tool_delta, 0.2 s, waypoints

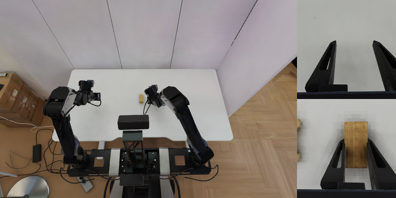R 40 1021 584, -5 82 56, 100 0 9, 29. L -357 926 555, 1 82 58, 100 0 -2, 53. Camera 1036, 0 87 50, 100 0 0

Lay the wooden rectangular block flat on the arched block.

R499500500500500500485 L504449516502500497501
